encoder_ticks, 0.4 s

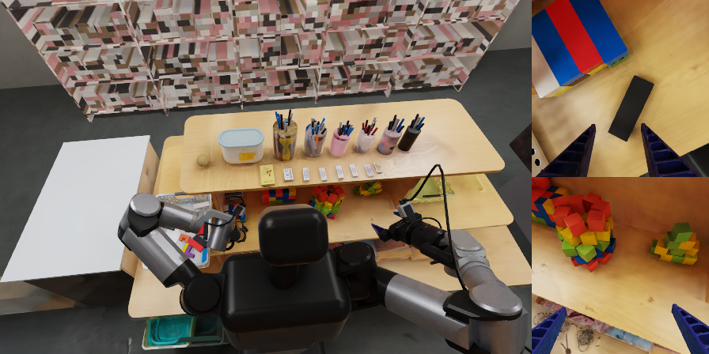R joints 112 -63 -77 -131 -3 -33 -9, 240 -419 204, 75 30 -59, 37 -93 0, 103. L joints 71 151 66 -143 51 57 7, 316 151 41, 40 -10 -91, -48 -87 -12, 48. Camera -180 44 1151, 57 -4 -82, -10 -100 -2
3326,1331,1168,561,2011,1671,1941,103,2858,3763,2800,426,2624,2702,2128,48

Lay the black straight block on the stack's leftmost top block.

3326,1331,1168,561,2011,1671,1941,103,2855,3702,2747,410,2565,2623,2290,34
